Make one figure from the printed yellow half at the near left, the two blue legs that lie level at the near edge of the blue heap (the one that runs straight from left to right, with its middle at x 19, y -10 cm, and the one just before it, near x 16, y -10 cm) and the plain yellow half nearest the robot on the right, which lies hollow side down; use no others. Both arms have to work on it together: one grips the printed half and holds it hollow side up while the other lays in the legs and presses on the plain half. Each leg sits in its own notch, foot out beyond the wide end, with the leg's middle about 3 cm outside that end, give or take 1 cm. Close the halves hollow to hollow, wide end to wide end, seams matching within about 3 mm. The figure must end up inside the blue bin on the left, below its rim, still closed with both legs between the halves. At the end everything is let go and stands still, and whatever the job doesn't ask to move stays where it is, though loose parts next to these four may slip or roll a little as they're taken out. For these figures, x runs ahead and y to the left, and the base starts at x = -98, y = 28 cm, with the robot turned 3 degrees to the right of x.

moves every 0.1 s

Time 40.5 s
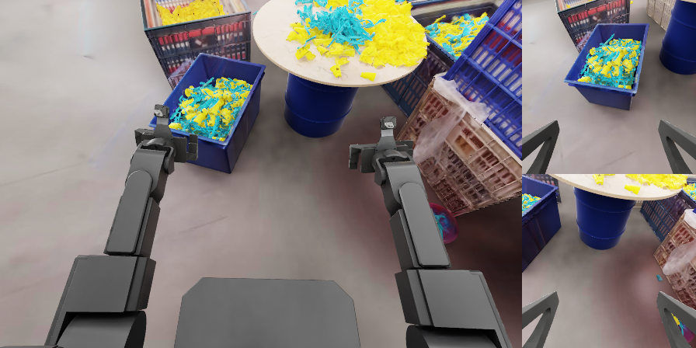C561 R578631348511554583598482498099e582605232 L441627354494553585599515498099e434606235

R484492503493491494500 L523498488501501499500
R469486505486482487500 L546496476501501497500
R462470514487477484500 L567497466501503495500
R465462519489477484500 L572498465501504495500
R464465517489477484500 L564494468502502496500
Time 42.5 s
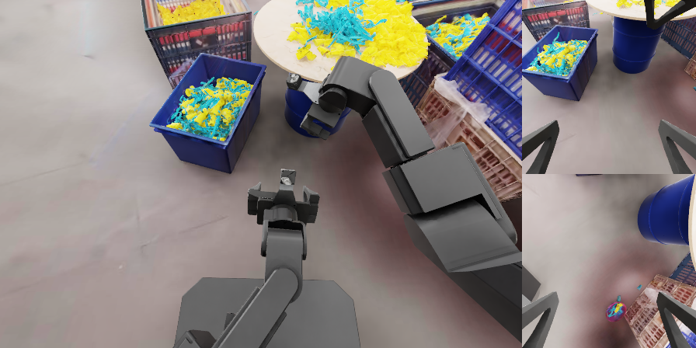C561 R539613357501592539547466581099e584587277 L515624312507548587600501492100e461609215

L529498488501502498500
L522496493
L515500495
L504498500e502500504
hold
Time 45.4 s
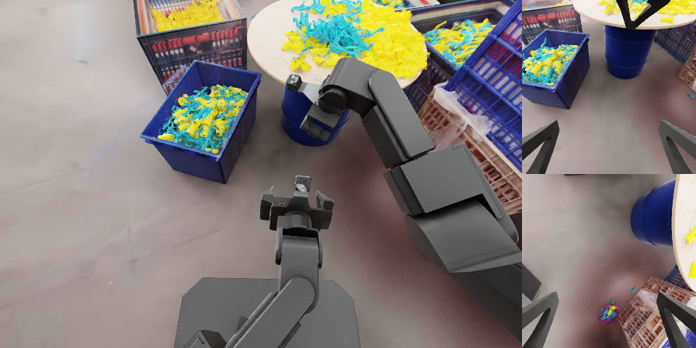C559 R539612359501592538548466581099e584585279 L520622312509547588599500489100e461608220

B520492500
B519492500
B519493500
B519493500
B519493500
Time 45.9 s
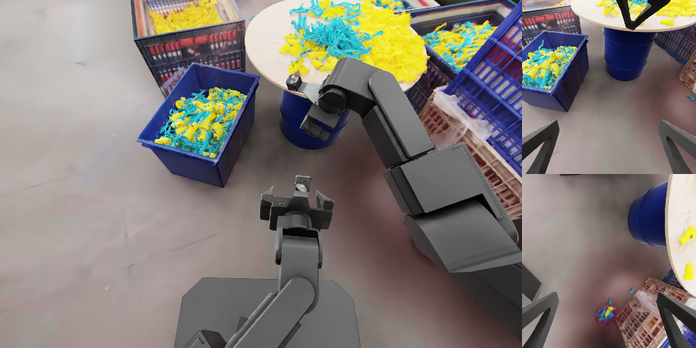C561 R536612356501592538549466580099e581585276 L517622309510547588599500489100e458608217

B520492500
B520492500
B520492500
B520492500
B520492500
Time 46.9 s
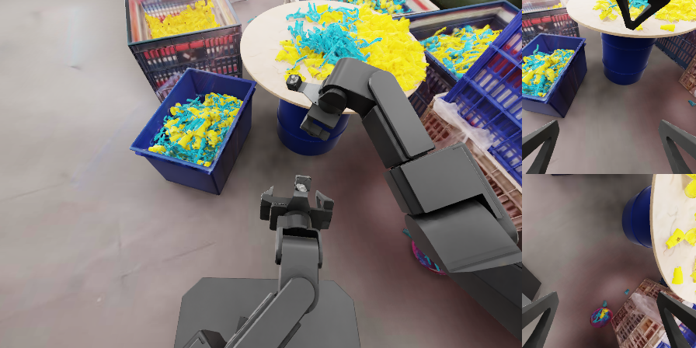C560 R540613355501592538548466581099e585587276 L521623308509547588599500489100e462609216

B520492500
B520492500
B520492500
B520492500
B520492500
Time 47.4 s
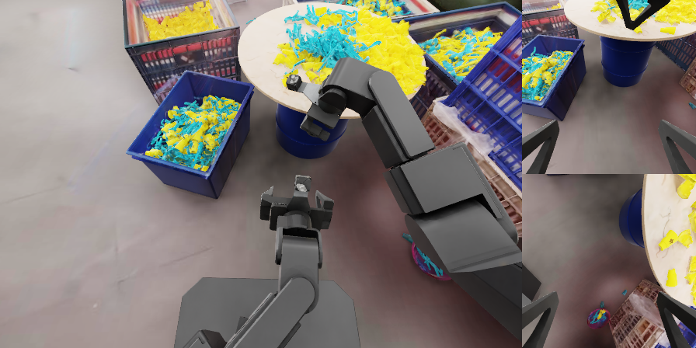C561 R539611359501592538547466581099e585584280 L521621312508547588600500491100e463607219

B519492500
B519493500
B519493500
B520493500
B520492500
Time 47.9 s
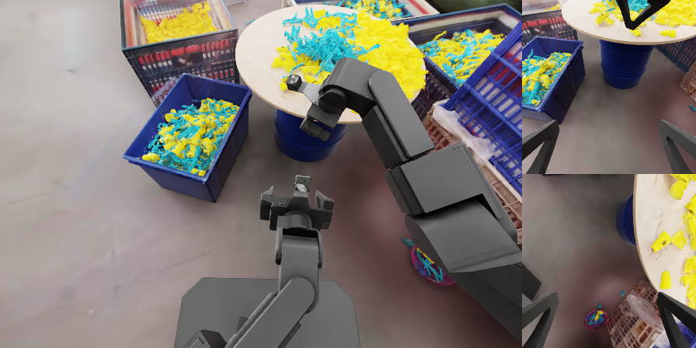C560 R536614356501592538547466581099e582587277 L518624309508547588600500491100e460610216

B520492500
B520492500
B520492500
B519492500
B519492500
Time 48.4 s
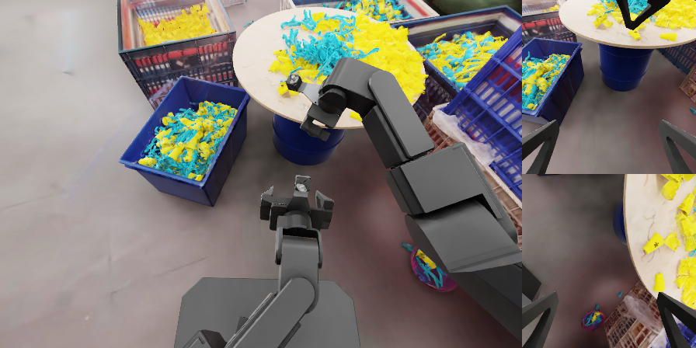C560 R542612358501592538547466581099e588586279 L524623311508547588600500491100e466608217

B519492500
B520493500
B520493500
B520493500
B520492500
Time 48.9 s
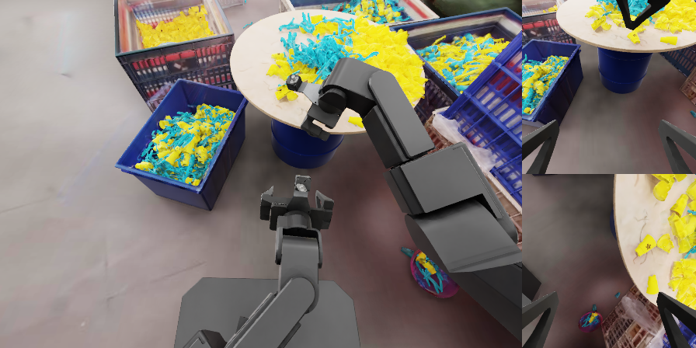C561 R539613355501592538548466581099e584586276 L520623308509547588600500490100e462609215

B520492500
B520492500
B520492500
B519492500
B519492500
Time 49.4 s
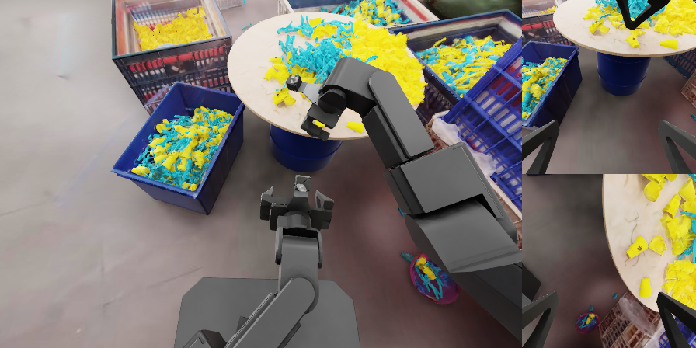C560 R539611357501592538548466581099e585585278 L521621310509547588600500490100e463607217

B519492500
B519493500
B520493500
B520493500
B520492500
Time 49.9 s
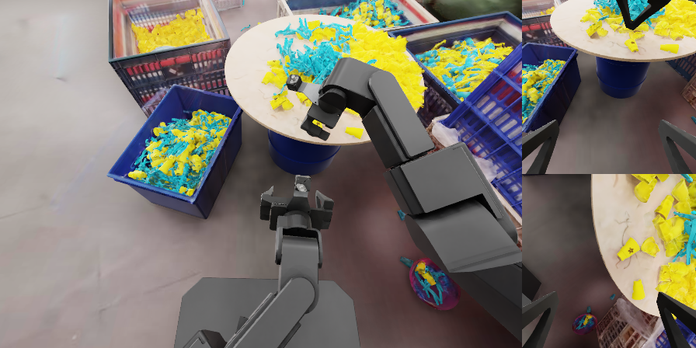C561 R537614355501592538547466581099e583588277 L519624308508547588600500491100e461610215

B520492500
B520492500
B520492500
B519492500
B519492500
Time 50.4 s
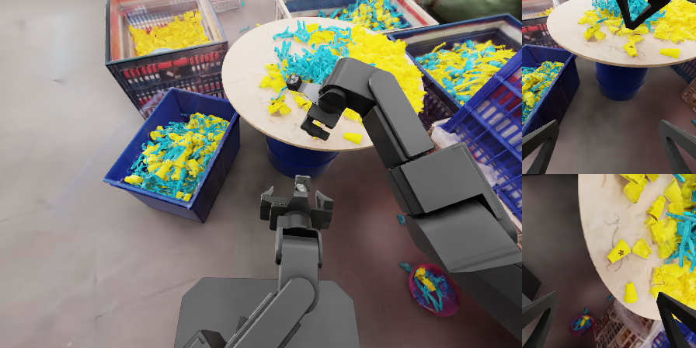C561 R539614356501592538548466581099e585587277 L521624309509547588600500490100e463610216

B519492500
B519493500
B520493500
B520493500
B520492500
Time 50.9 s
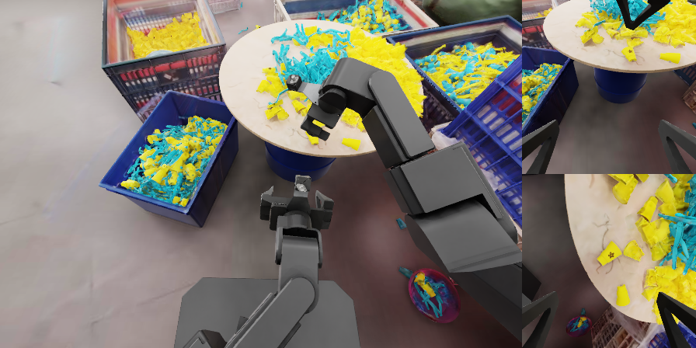C560 R538611357501592538548466581099e584584278 L520621310509547588600500490100e462607217

B520492500
B520492500
B520492500
B519492500
B519492500
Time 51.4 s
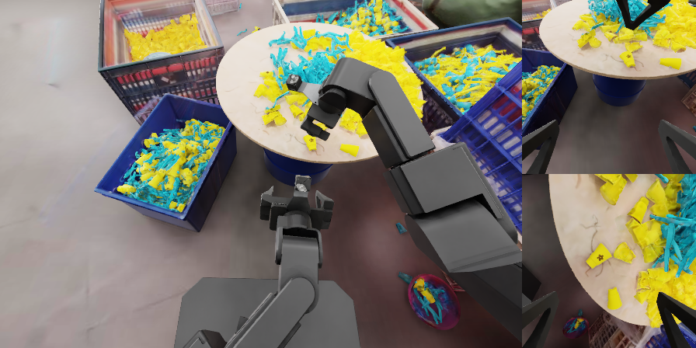C561 R539614358501592538547466581099e585587279 L521624311508547588600500490100e463610218

B519493500
B520493500
B520493500
B520492500
B520492500
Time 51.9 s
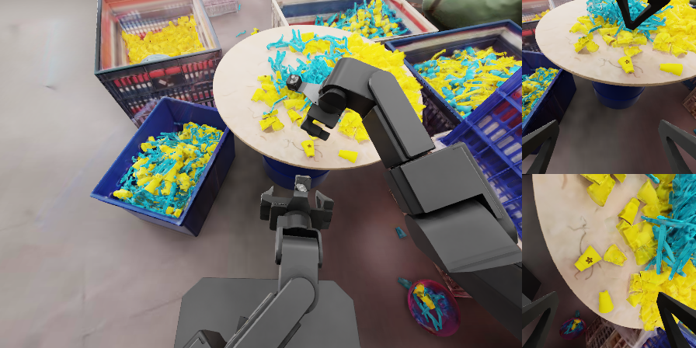C561 R541613355501592538548466581099e586586275 L523623308509547588599500490100e464609215

B520492500
B519492500
B519492500
B519492500
B519492500
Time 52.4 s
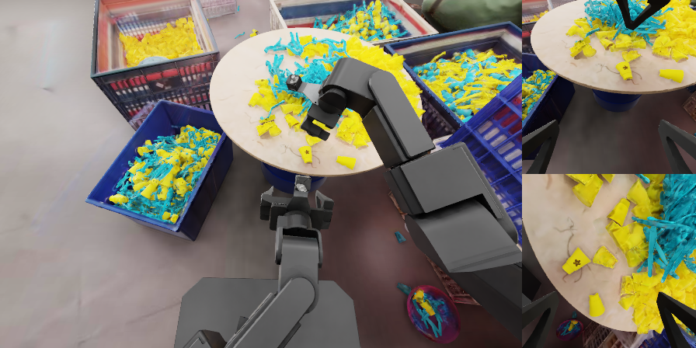C560 R537614354501592538548466581099e582588275 L518625307509547588600500490100e460610214

B520493500
B520493500
B520493500
B520492500
B520492500
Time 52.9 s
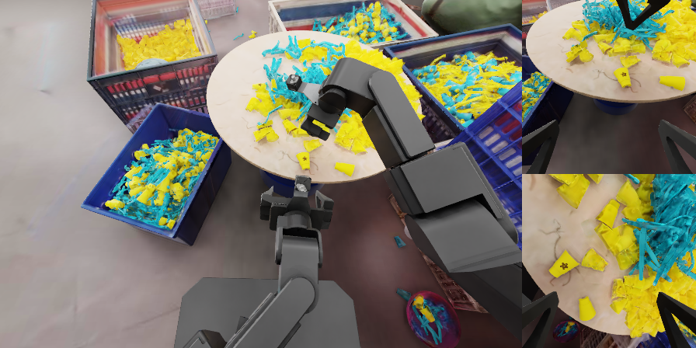C560 R537614357501592538547466581099e583587278 L519624309508547588600500491100e461610216

B520492500
B520492500
B519492500
B519492500
B519493500
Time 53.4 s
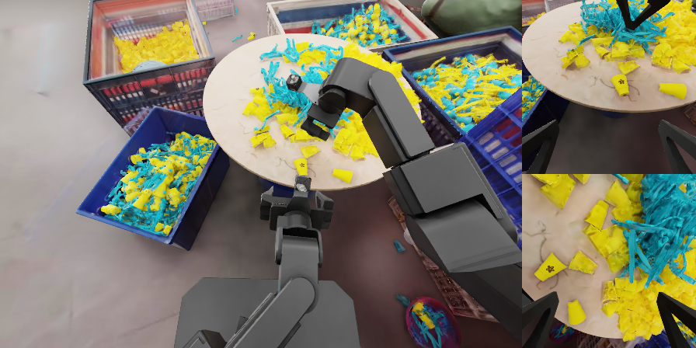C561 R537613355501592538548466581099e583587276 L519624308509547588599500490100e461609215

B519493500
B520493500
B520492500
B520492500
B520492500
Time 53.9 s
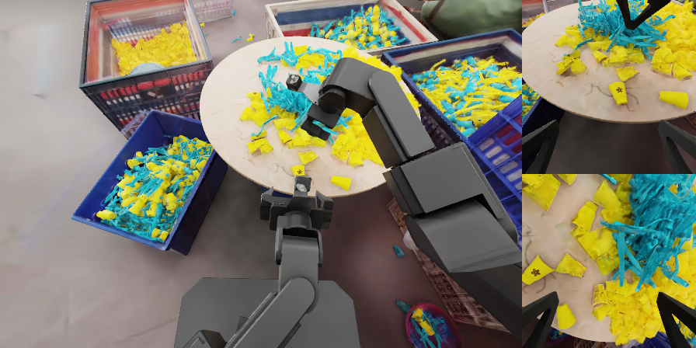C561 R539612354501592538548466581099e584585275 L521622307509547588599500490100e462608214

B520492500
B519492500
B519492500
B519492500
B515494500
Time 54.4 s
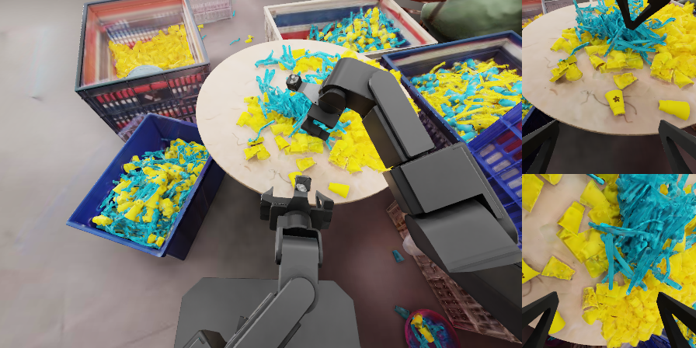C560 R539611358501592538548466581099e585585278 L521621310508547588600500490100e463607217

B510496500
B506498500
hold
hold
hold
hold
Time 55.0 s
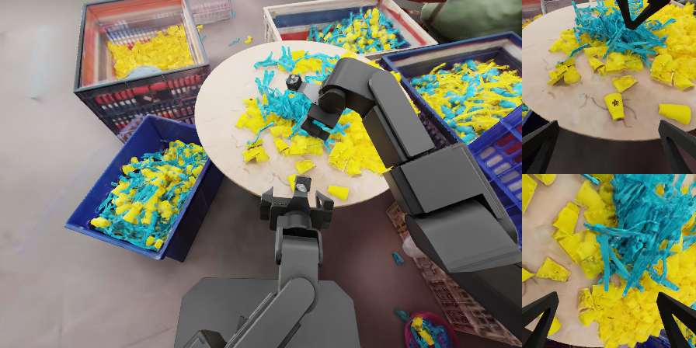C560 R536614356501592538547466581099e582587278 L518624309508547588600500491100e461610216

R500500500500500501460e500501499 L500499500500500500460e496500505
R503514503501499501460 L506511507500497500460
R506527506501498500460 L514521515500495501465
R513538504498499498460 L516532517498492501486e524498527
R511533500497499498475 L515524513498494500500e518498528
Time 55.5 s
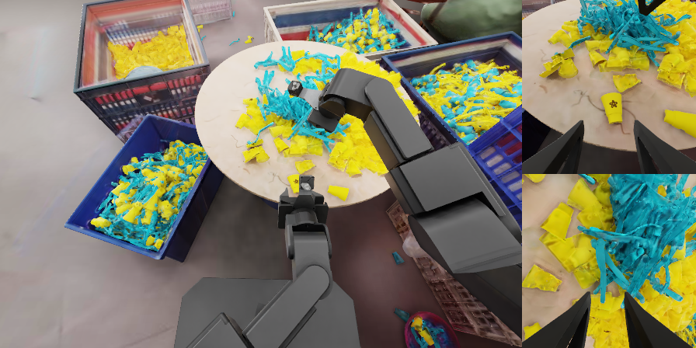C560 R538621360498591541546465582027e583587278 L521632314500548588600499500050e467610222

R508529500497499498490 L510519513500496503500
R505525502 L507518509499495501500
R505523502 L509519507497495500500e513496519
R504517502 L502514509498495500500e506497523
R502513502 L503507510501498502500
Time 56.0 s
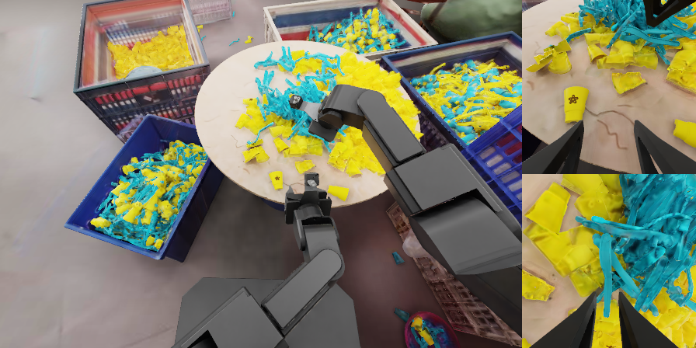C560 R540632361499592539545466583022e584587278 L524639320493547588600500508050e472609232

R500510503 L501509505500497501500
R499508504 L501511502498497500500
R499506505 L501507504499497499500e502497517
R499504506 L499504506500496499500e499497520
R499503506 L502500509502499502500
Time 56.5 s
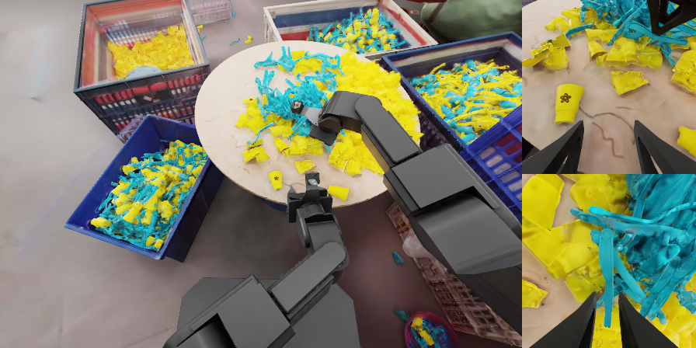C560 R541637361500593538545466583022e584586278 L525642322490548587599499512050e473608238

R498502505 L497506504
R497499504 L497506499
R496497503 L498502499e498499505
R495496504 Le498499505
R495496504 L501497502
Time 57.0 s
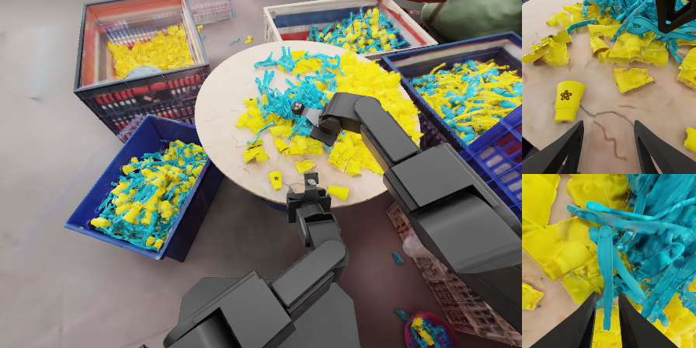C560 R542638362500593538545466583022e583586279 L524644322488549586599500514050e473607240

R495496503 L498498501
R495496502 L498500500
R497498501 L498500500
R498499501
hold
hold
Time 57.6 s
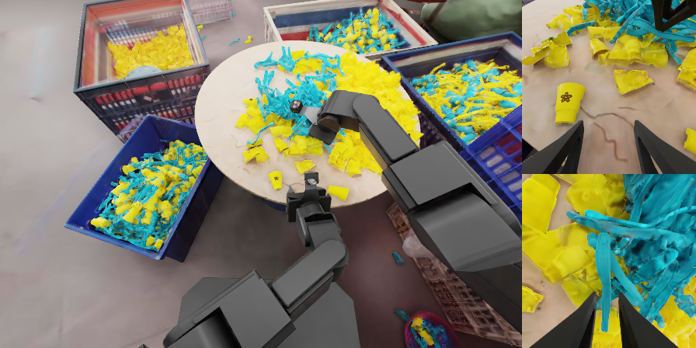C560 R541637363500592538545466583022e583586279 L524644322488548587599500514050e472608240

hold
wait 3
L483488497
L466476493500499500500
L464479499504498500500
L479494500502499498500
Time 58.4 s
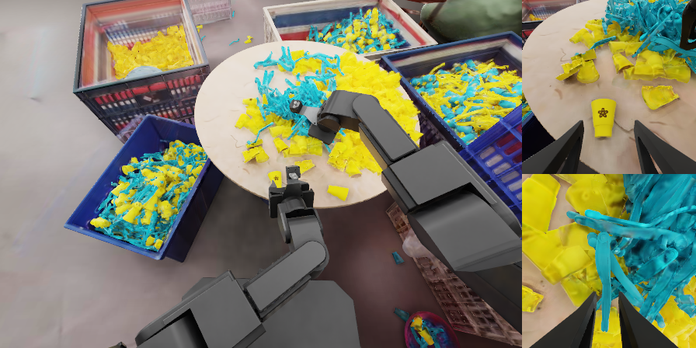C560 R541637363500592538545466583022e583586279 L513638323486546587599502515050e462609241

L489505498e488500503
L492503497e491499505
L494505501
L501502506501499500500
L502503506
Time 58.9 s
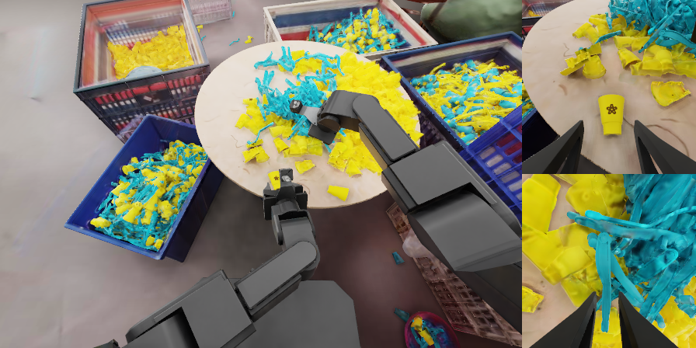C560 R541637363500592538545466583022e583586279 L509641323485547587599502516050e459609242

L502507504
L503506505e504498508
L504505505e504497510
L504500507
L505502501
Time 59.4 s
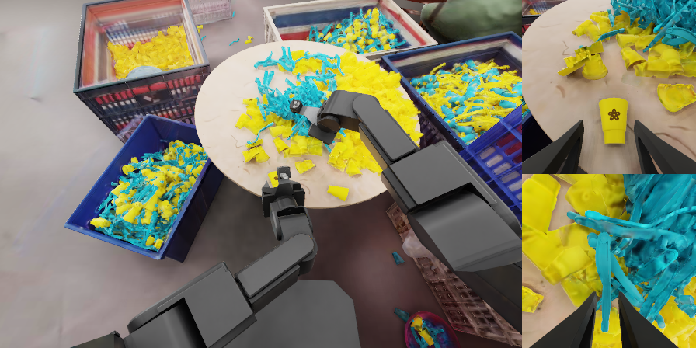C560 R541637363500592538545466583022e583586279 L508643325484547587599501517050e459608245

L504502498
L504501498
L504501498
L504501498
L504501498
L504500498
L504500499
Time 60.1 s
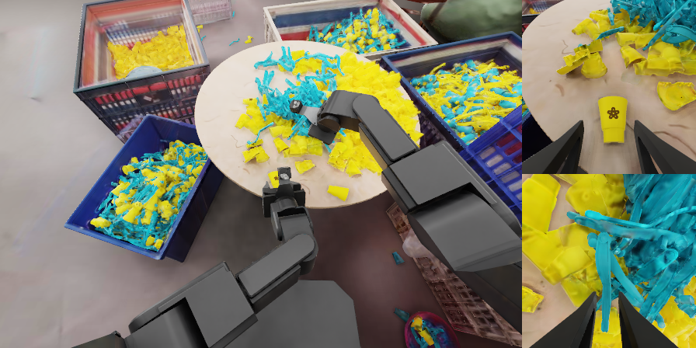C560 R541637363500592538545466583022e583586280 L509643325485548587599502517050e459608245

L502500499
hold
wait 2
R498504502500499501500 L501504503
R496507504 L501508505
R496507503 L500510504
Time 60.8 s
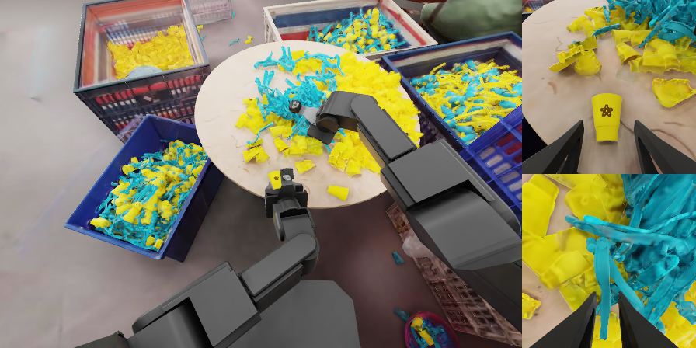C560 R540638364499592539544466583022e582585280 L511645325486548587599501516050e461608245

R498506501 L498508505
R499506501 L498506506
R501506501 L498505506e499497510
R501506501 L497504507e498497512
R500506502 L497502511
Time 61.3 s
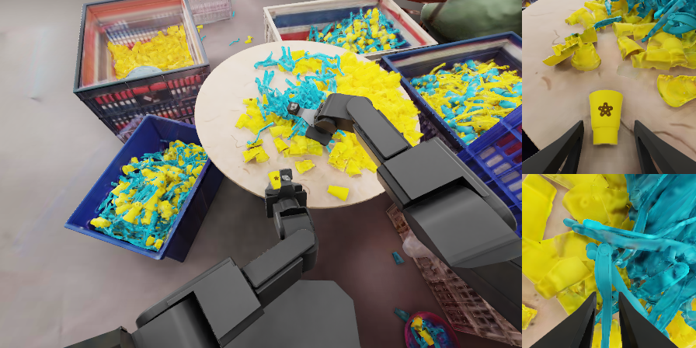C560 R539641365498592539544466583022e581585281 L511648327485548586599500517050e462608246

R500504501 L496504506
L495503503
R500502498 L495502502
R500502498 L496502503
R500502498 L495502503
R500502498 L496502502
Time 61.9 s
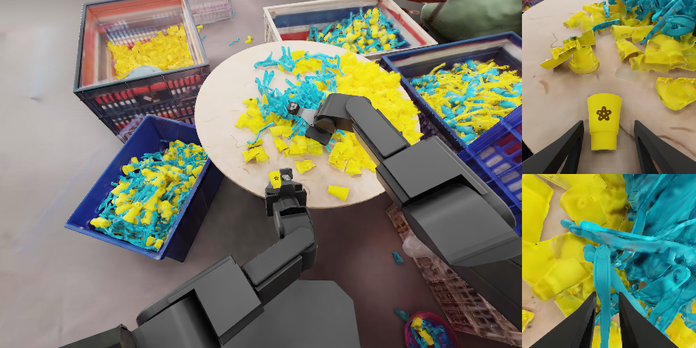C560 R539641365499592539544466583022e581584282 L511648328485547587599500516050e462608247

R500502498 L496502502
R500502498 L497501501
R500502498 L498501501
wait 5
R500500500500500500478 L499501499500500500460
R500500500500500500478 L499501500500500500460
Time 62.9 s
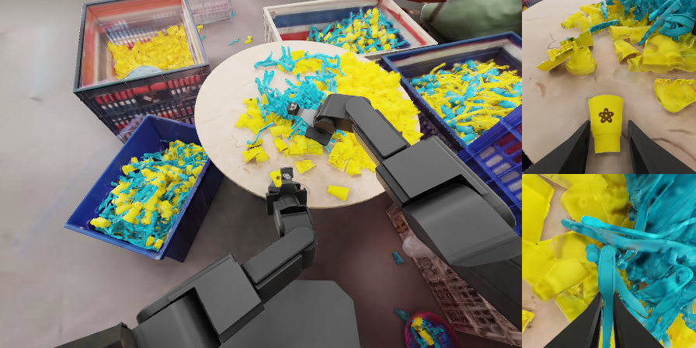C560 R539641365499592539544466583010e581584282 L511648329486547587599500515032e462607248

R500499501501500500491 L498501499500499500464
R500499501501500500491 L498501499500499500474
R500499500500500500491 L498501499499499500474
L499501499499500500474
hold
